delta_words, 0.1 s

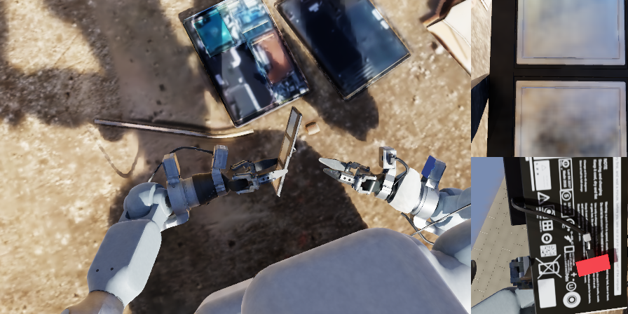R 180 1216 181, -95 -7 32, 5 93 36, 101. L 98 1234 182, 96 -5 28, 7 -91 -41, 85. Camera 1452, 0 99 16, 100 0 0

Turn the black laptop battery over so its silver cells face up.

R right 23 up 20 tipaway 2 cw 2 tipright 6 open 1 L right 2 down 16 tipaway 4 cw 3 tipleft 7 close 19
